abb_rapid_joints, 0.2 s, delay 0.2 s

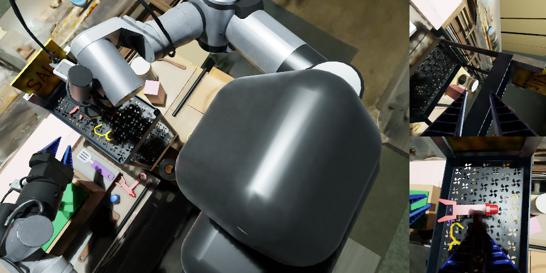R joints -82 -37 48 -99 -60 90 -19, 472 -7 311, 47 19 -86, 7 -98 -17, 14. L joints -32 46 -10 -92 81 56 24, 524 145 256, 55 -63 -55, 51 -26 82, 38. Camera 113 25 950, 10 -16 -98, -86 -51 0
T_ROB_R: MoveAbsJ [-82.0,-36.8,48.5,-98.8,-59.7,90.0,-19.3], vmax, fine, tool0;
T_ROB_R: g_MoveTo 13.7;
T_ROB_L: MoveAbsJ [-32.0,46.0,-10.3,-91.6,81.2,55.7,23.9], vmax, fine, tool0;
T_ROB_L: g_MoveTo 38.0;

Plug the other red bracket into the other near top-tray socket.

T_ROB_R: MoveAbsJ [-47.9,-57.2,26.7,-128.7,-67.7,65.6,-12.1], vmax, fine, tool0;
T_ROB_R: g_MoveTo 0.0;
T_ROB_L: MoveAbsJ [-17.5,41.4,-10.7,-111.5,50.1,57.3,-25.1], vmax, fine, tool0;
T_ROB_L: g_MoveTo 39.5;
